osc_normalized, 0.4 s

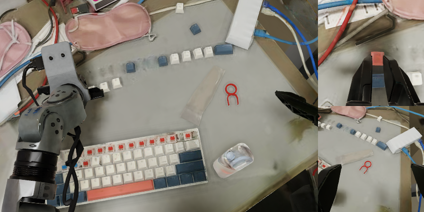R 244 -269 188, 72 35 -59, 41 -91 -5, 82. L 414 70 18, 59 -9 -80, -8 -100 5, 13. Camera 118 -5 715, 27 -9 -96, -31 -95 0

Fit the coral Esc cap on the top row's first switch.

[0.000, 0.000, 0.000, 0.000, 0.000, 0.000, -1.00, -0.001, 0.006, 0.133, 0.000, 0.000, 0.000, 0.94]
